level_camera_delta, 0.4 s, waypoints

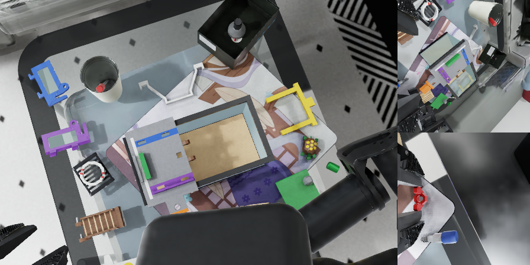R 50 1143 -6, 1 100 0, -99 1 13, 37. L -259 908 11, 63 52 58, 78 -49 -39, 82. Camera 1174, 0 98 21, 100 0 0

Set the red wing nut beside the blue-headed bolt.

R500507500500500500463 L500500500
